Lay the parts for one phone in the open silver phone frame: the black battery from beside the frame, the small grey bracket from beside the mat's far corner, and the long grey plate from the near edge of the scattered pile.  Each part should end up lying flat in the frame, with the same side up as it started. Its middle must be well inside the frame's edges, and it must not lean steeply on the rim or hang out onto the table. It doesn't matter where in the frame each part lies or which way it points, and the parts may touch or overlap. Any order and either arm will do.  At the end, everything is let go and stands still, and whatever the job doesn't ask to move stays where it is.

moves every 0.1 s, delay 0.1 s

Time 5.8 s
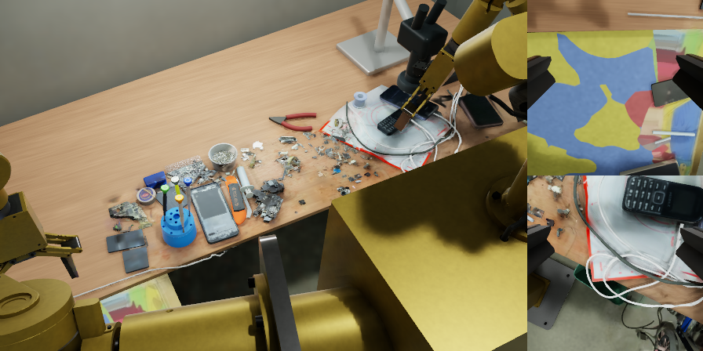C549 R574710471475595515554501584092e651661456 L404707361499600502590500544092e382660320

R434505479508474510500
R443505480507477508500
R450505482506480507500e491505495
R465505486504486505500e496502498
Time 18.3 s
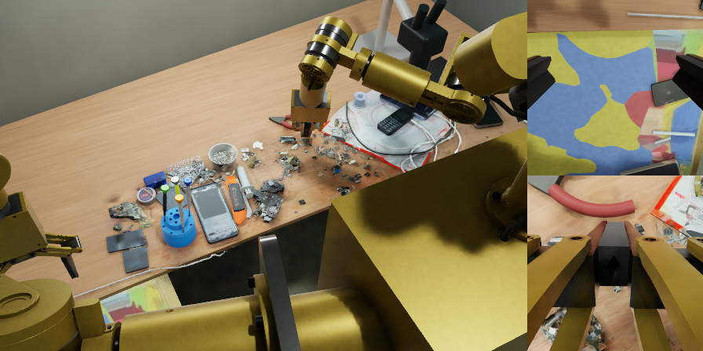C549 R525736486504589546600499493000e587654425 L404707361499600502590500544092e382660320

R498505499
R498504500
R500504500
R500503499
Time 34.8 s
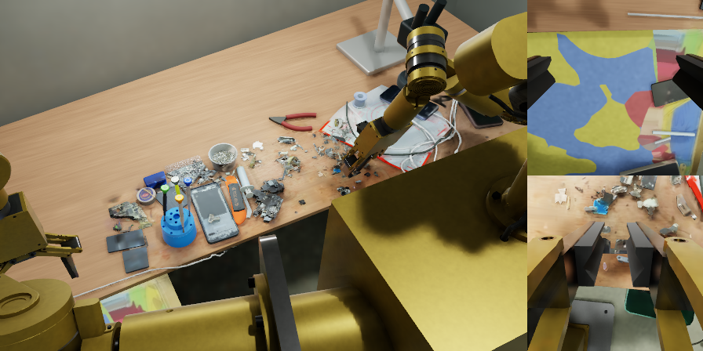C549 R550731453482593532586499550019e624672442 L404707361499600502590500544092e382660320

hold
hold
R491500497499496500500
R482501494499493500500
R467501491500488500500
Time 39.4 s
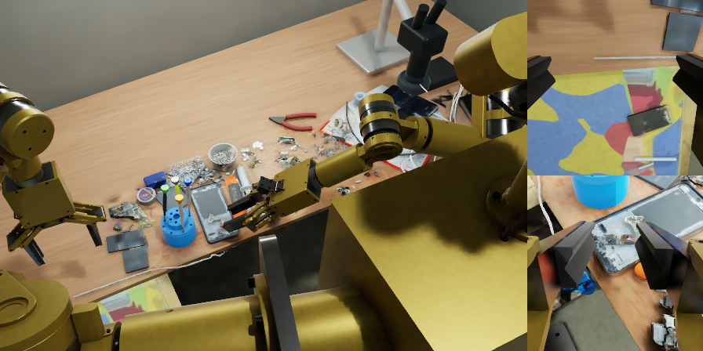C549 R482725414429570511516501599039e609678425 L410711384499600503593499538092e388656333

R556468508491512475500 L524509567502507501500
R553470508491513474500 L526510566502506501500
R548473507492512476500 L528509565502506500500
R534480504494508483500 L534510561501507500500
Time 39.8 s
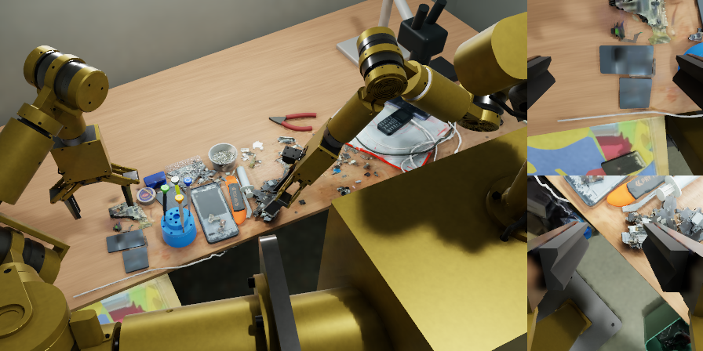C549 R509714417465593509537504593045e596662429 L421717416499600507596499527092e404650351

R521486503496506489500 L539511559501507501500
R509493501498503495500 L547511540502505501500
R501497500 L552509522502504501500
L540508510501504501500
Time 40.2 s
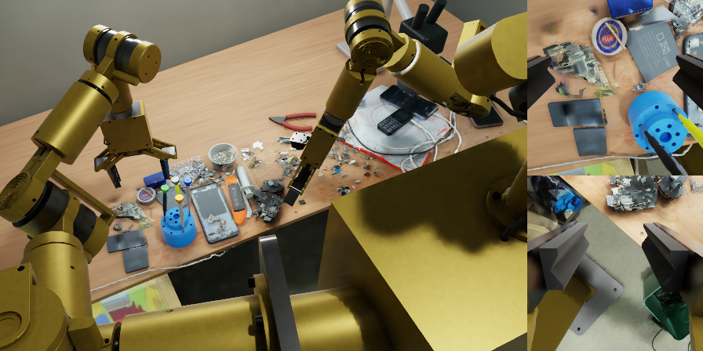C549 R514710418475597507542504591045e591655429 L439721434499600510598499519092e419645363

L528506505
L513503502
L505501500
hold
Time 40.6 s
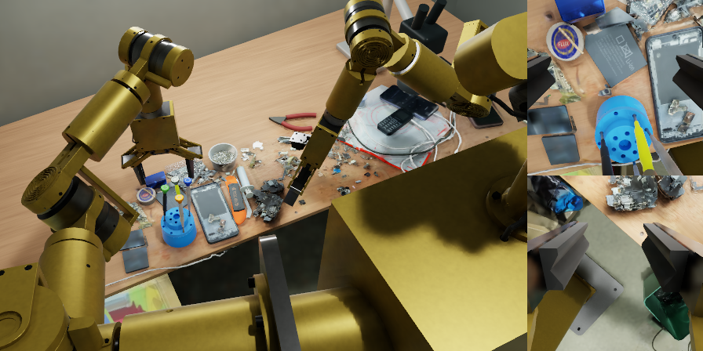C549 R514710418475597507542504591045e591655429 L446722435498599510598500517092e425645365

hold
L499502500499494499460
L498504501498488499460
L497508501497479499468
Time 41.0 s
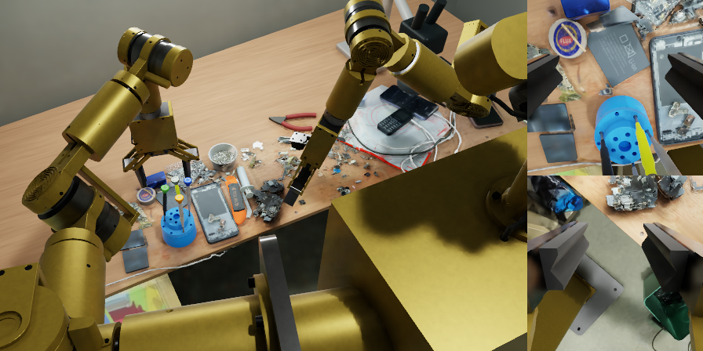C549 R514710418475597507542504591045e591655429 L445724434498600508596500526063e427645365

L498510501496471498488
L499516500496472498500
L500521500496475498500
L501523498497487499500
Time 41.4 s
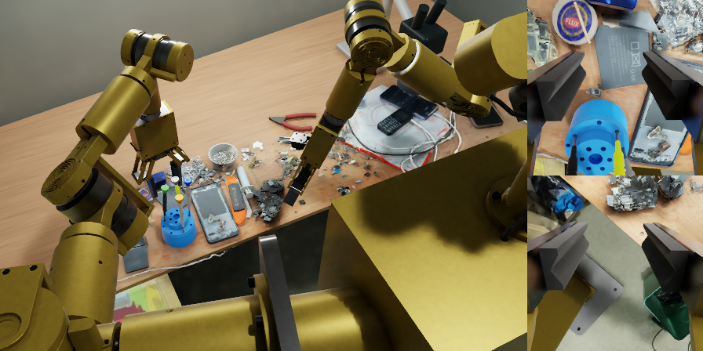C549 R514710418475597507542504591045e591655429 L444729435499600502580500560049e433644367

L503521498499497500500
L502512498
L501504498
hold
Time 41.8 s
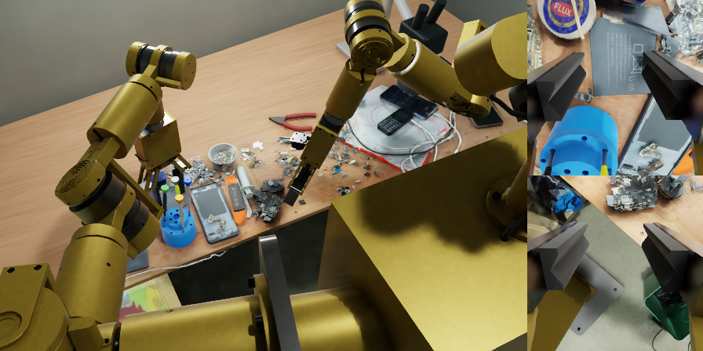C549 R514710418475597507542504591045e591655429 L445736435499600501576500565049e436645367

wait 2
L499502501
L499504501
L500504500
L500504500
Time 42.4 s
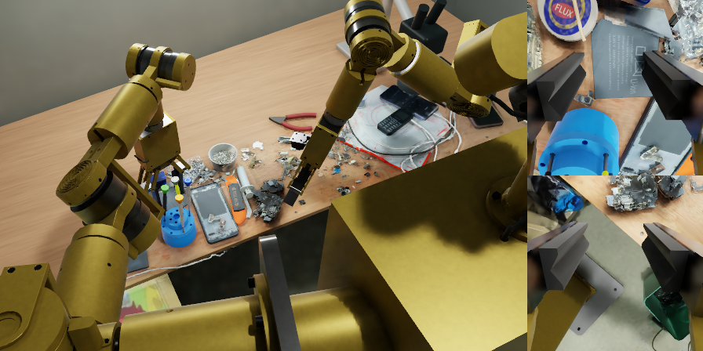C549 R514710418475596507542504591045e591655429 L444736435499600501575500566049e437645367

L500503500
hold
L503502502501499500515
L505504505501499500515
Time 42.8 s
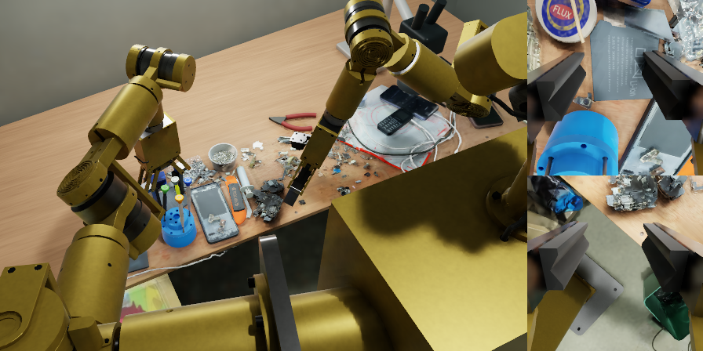C549 R514710418475596507542504591045e591655429 L444737435499600501575500566051e437645367

L504503503500500500510
L503500500
L501502500
L500504501
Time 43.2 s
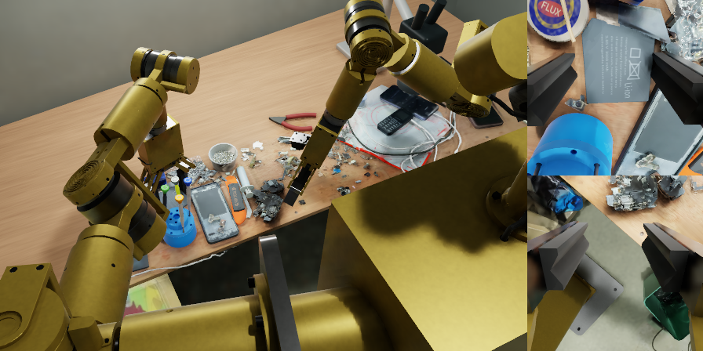C549 R514710418475596507542504591045e591655429 L445739436499600501575500567063e439645368

L500503500
hold
L500500500500500500482
L500500500500500500482
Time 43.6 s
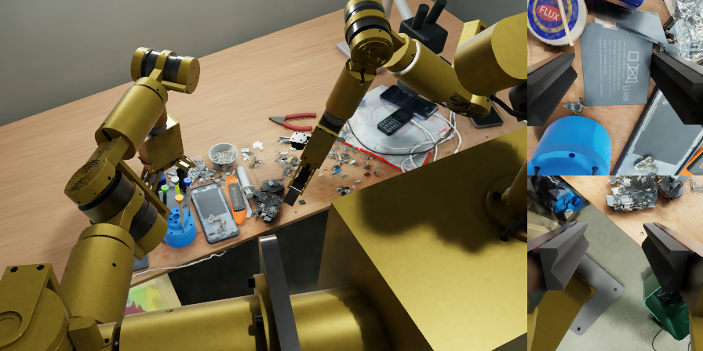C549 R514710418475596507542504591045e591655429 L445739437499600502575499566059e440645368

L500500500500500499487
L499500498
hold
hold
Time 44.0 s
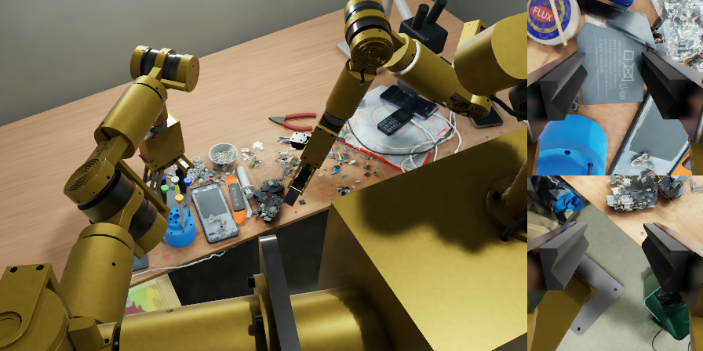C549 R514710418475596507542504591045e591655429 L446738437500600503575498566047e439645368

hold
hold
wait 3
L499502499499500501508
L499502498499500501508
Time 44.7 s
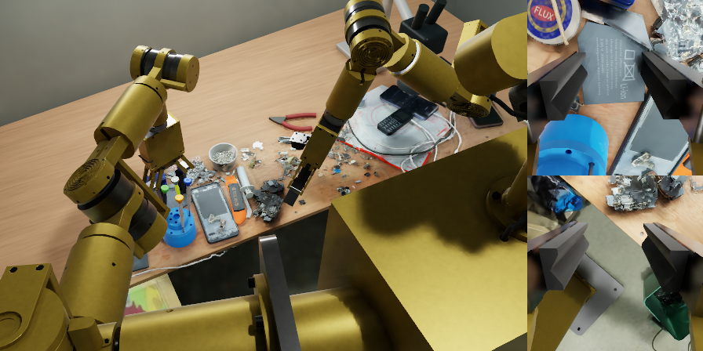C549 R514710418475596507542504591045e591655429 L446738437500600502576499565048e439645368

L500503498500500501514
L500504499500500500510
L500503500500500500507e503498501
L501501500
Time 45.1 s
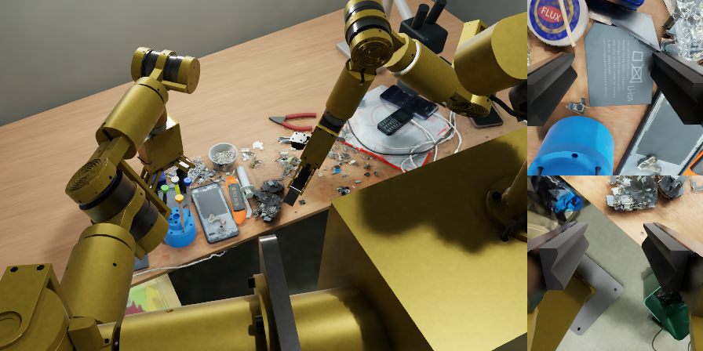C549 R514710418475596507542504591045e591655429 L445739436498600502575500566065e440645368

L501494500
L500488499
L501488500499500500482
L502491500499500499482e502492503
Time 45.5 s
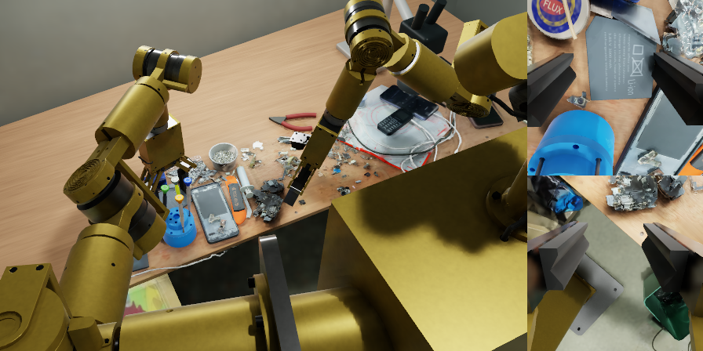C549 R514710418475596507542504591045e591655429 L445737435498600500575502566059e439644368

L503494501500500499471
L500498501501500500483
L499502501500500500489
L500505500
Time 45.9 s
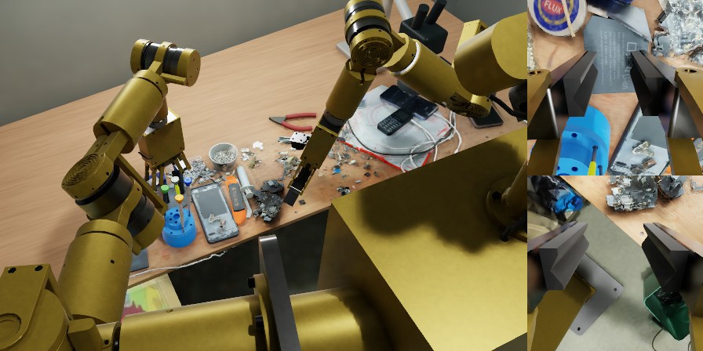C549 R514710418475596507542504591045e591655429 L445736436499600500575500566028e440643368

L501505500
L501506500
L500503499500502500500
L501501498500504500500
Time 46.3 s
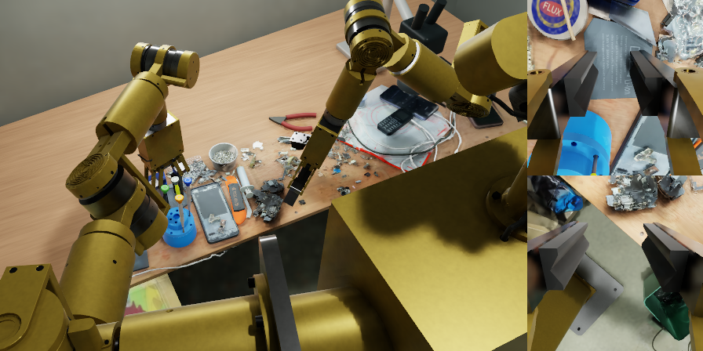C549 R514710418475596507542504591045e591655429 L446737436499600501576500565028e440643368

L500500496500507500500
L499500495500510500500
L498501495500510500500
L499501494500510500500
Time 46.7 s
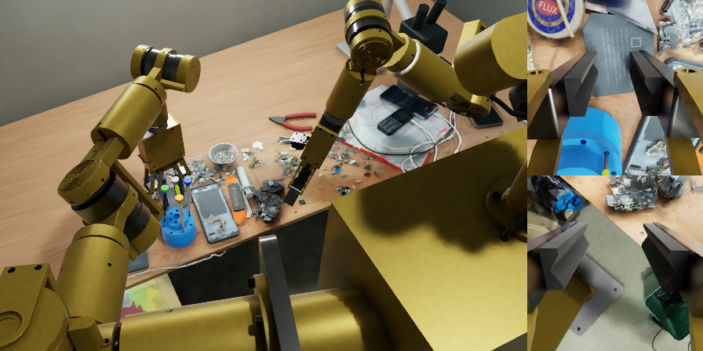C549 R514710418475596507542504591045e591655429 L446737434499600501583500555028e437645367

L499500495500508500500
L499500497500505500500
L500498499
L500496500
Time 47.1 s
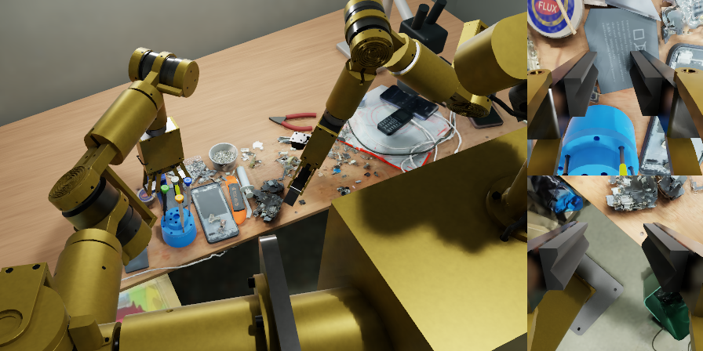C549 R514710418475596507542504591045e591655429 L446737432499600500588501548028e434647366

L500492500
L500488501
L500493503501499500540
L499499505501498500540
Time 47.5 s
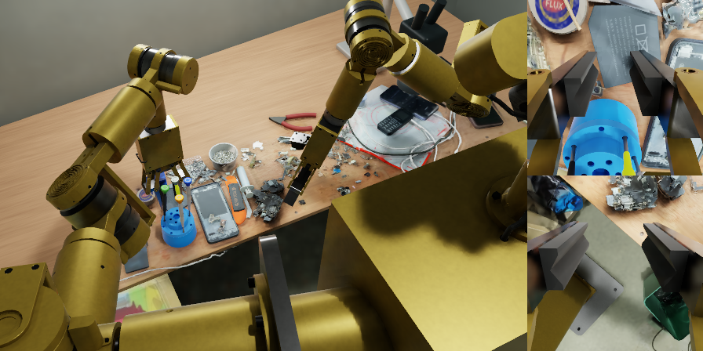C549 R514710418475596507542504591045e591655429 L446734432499600500588501548039e433646366

L499505502500499500540
L500508500500500500532
L501505500500500500520
L500502500500500500510
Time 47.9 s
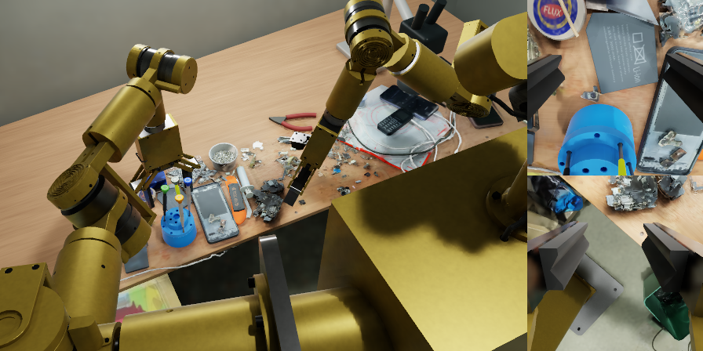C549 R514710418475596507542504591045e591655429 L445736433499600501587500550088e434646366

hold
hold
hold
L503495505500492500471
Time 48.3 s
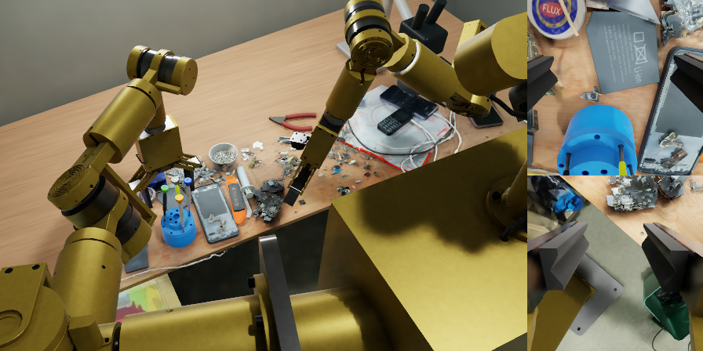C549 R514710418475596507542504591045e591655429 L446736433499600501587500550089e435645367

L506491510500484500471
L506491508500490500460
L504494503500498500466
L501501501500500500478
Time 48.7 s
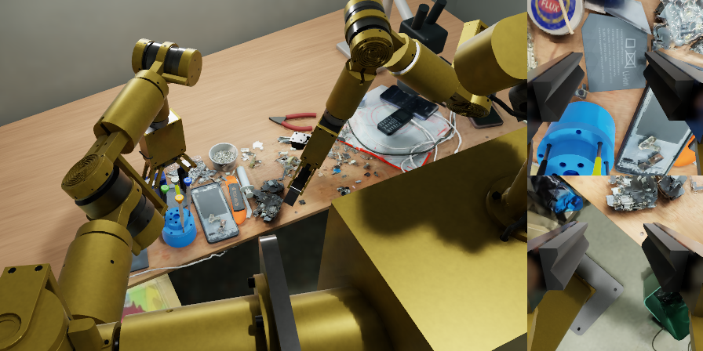C549 R514710418475596507542504591045e591655429 L447734435499600500579501561036e439643368

L500506500500500500493
L500508499
L500508500
L500507500
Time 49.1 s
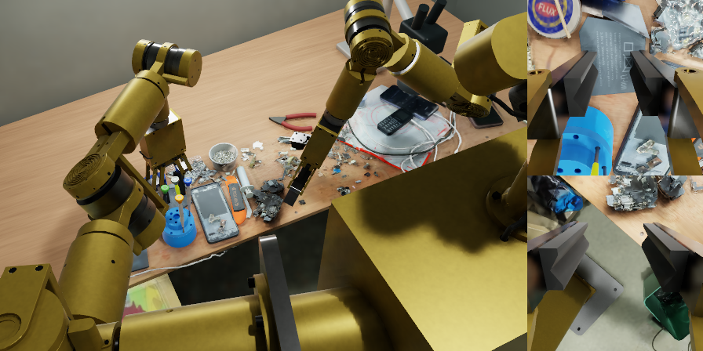C549 R514710418475596507542504591045e591655429 L447736436499600501579500561028e440643368

L500506499
L501503499500501500500
L500502498500503500500
L500501496500506500500
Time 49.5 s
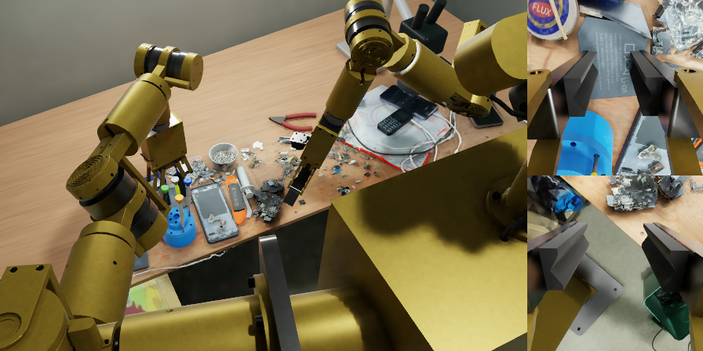C549 R514710418475596507542504591045e591655429 L447737436499600501580500560028e440644368

L499501494500508500500
L499502494500509500500
L498502494500509500500
L498501495500507500500
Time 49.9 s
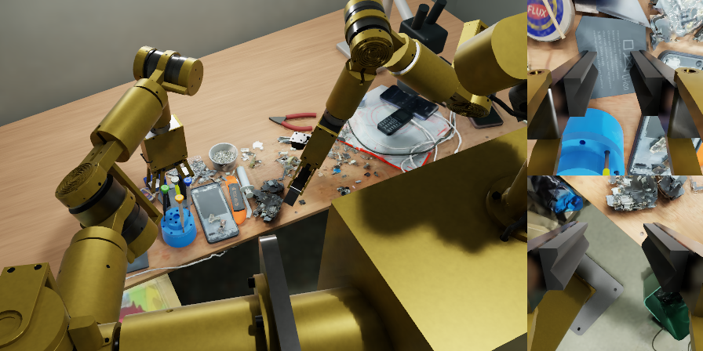C549 R514710418475596507542504591045e591655429 L447737434499600502588500548028e436646367

L499501497499504500500
L499499498
L500496499e495497500
L500492500
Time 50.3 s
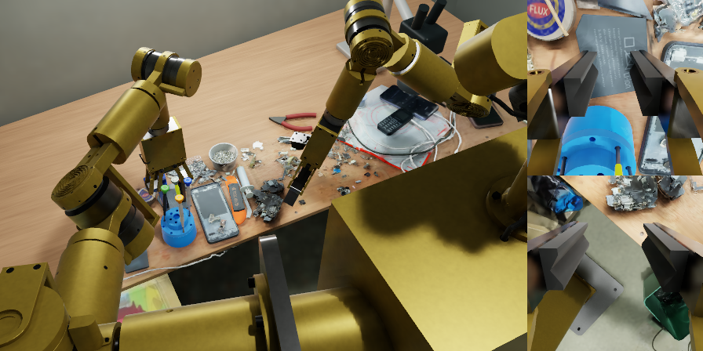C549 R514710418475596507542504591045e591655429 L447737433499600501589500545028e435646367

L498487501
L499492503501497500540
L499499504501494500540
L499506502500496500540
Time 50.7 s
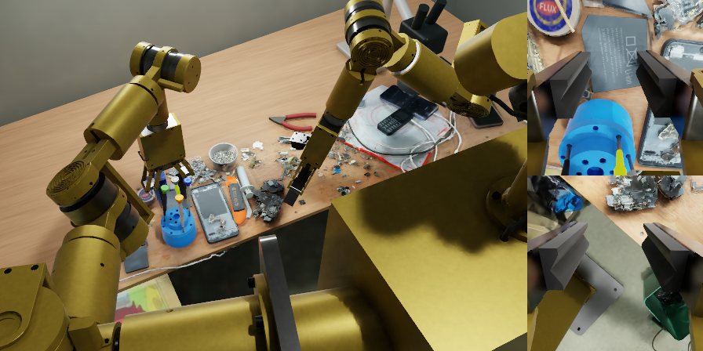C549 R514710418475596507542504591045e591655429 L447735433499600500588501547049e434645367

L500509501500499500532
L501505500500500500520
L500502499500500500510
hold
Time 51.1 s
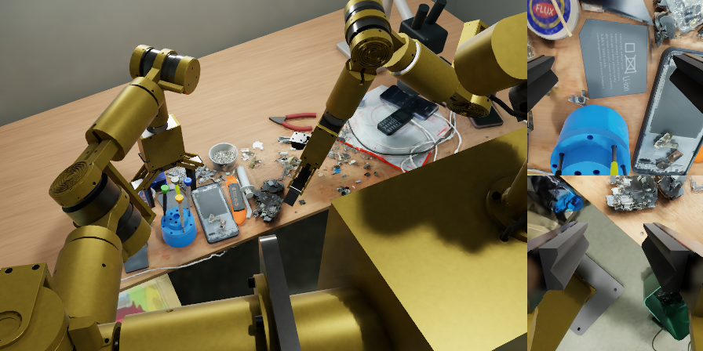C549 R514710418475596507542504591045e591655429 L447736434499600501587500550089e434645367

hold
hold
hold
L499499498499496499467
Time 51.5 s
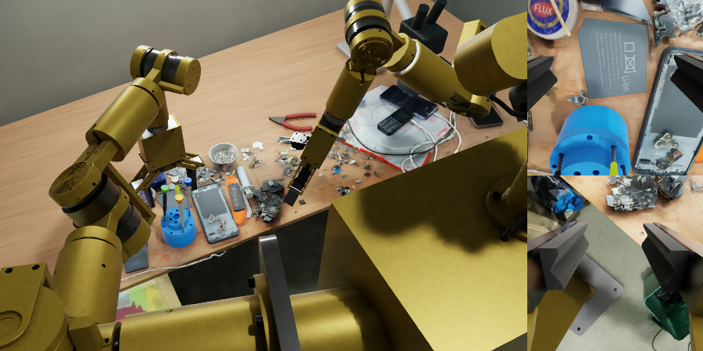C549 R514710418475596507542504591045e591655429 L447736434499600501587500550090e434645367

L498498496498492498467
L498499498499495499475
L500501500500499500494
L500503500
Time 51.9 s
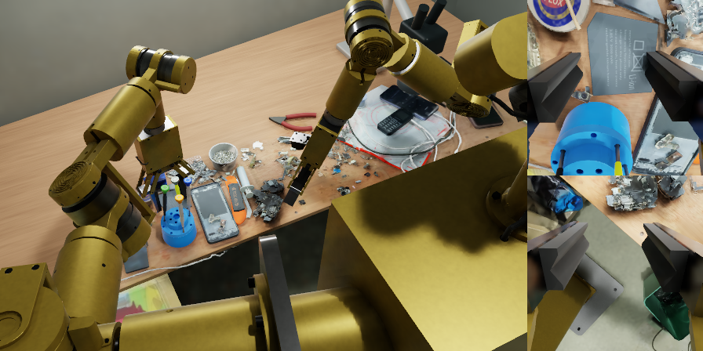C549 R514710418475596507542504591045e591655429 L446737432500600499583500555054e434645367

L500504500
L500504500
L501504500
L502504501500500500509
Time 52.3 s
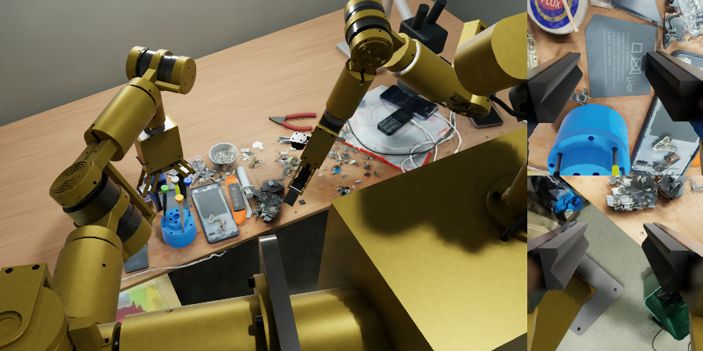C549 R514710418475596507542504591045e591655429 L446738433501600500583500556055e435645367

L503503502500500500509
L503502501499500500507
hold
L501501500e499501500
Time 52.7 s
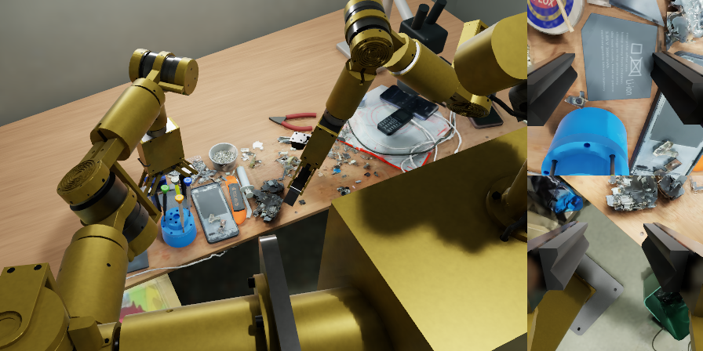C549 R514710418475596507542504591045e591655429 L447739433500600499583500556063e437645368

L500503500e496503499
L499503500
hold
L500500500500500500482
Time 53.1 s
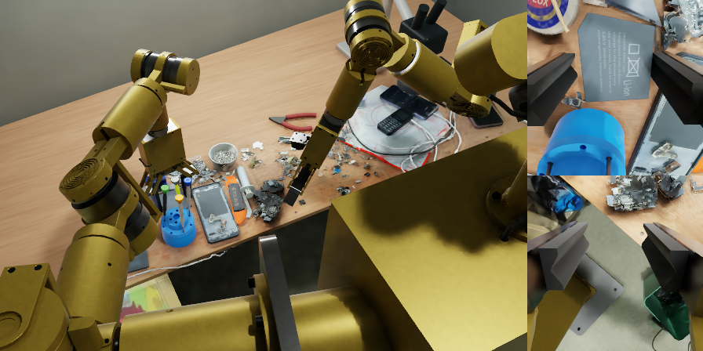C549 R514710418475596507542504591045e591655429 L447740433500600499583500556063e438644368

L501500500500500500482
L501500500500500500488
L500500500500500500489
L500500500501500500489
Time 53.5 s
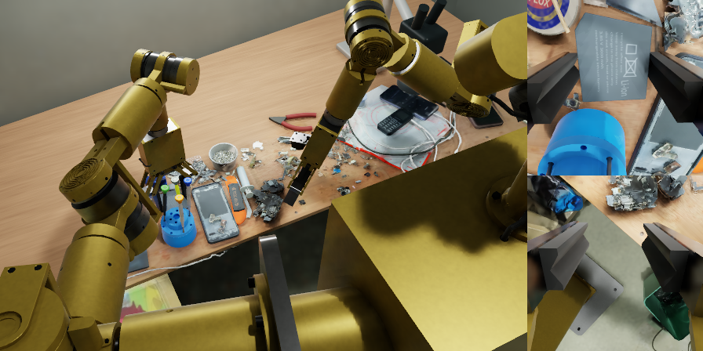C549 R514710418475596507542504591045e591655429 L447740433500600499583500556058e438644368

hold
hold
hold
hold
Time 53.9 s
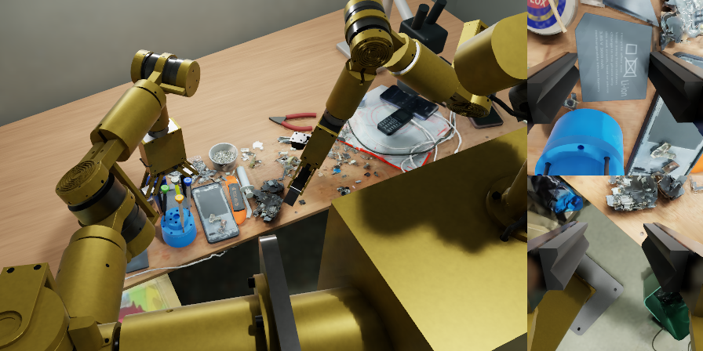C549 R514710418475596507542504591045e591655429 L447740434501600500583500556058e437645367

hold
L500495500
L500489500
L503480504500502500490
L506474507500504500490
L523480511501513500490
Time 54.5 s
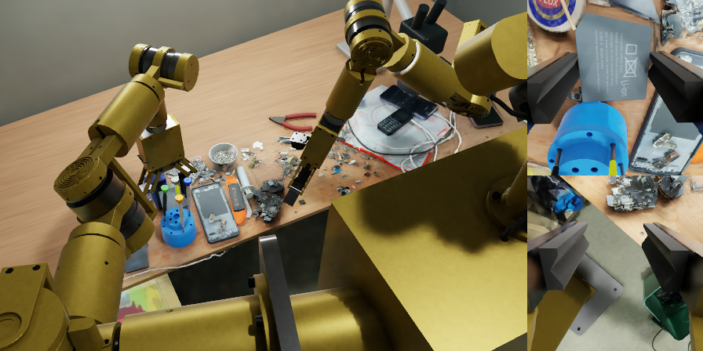C549 R514710418475596507542504591045e591655429 L447734434500600498585500553058e439642368

L537489513502521500490
L545497504501522500490
L545502496500521500490
L529511495500514500490
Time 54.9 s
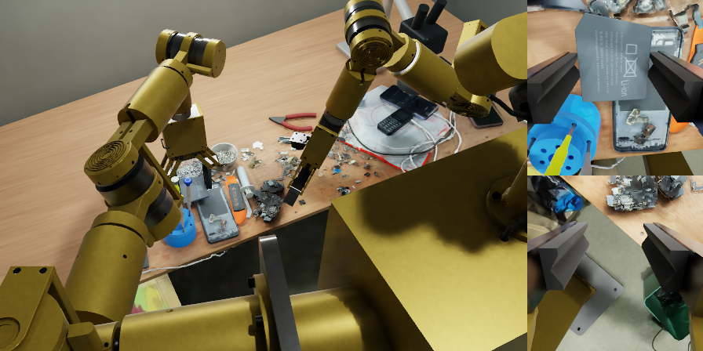C549 R514710418475596507542504591045e591655429 L463731436500600500597500525058e449638370

L514518497500506500490
L505515498
L503508498
L501503499
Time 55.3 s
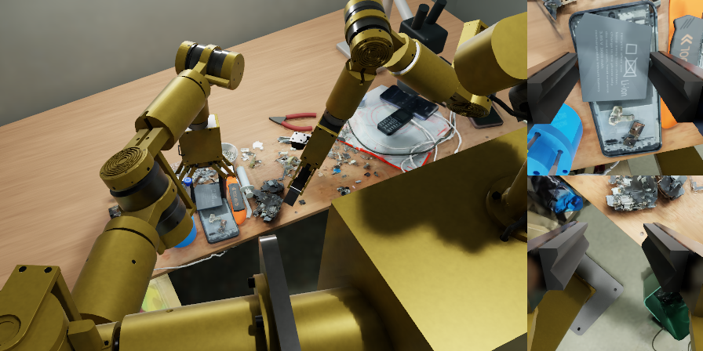C549 R514710418475596507542504591045e591655429 L467737435501600500598499519058e453640369

Le510494501
Le510493501
L502500500e510492501
Le509492501
